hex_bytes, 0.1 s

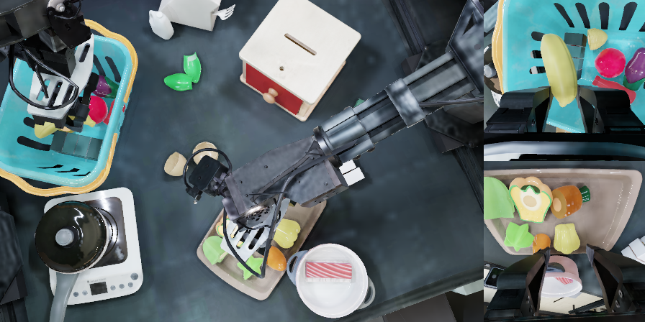R 49 640 13, 18 98 -11, 54 0 84, 47. L -247 574 166, -22 91 -34, 8 37 93, 22. Camera 707, 0 99 17, 100 0 0

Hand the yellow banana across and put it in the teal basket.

8008008008008008003F87FE7FF873800800800FFF
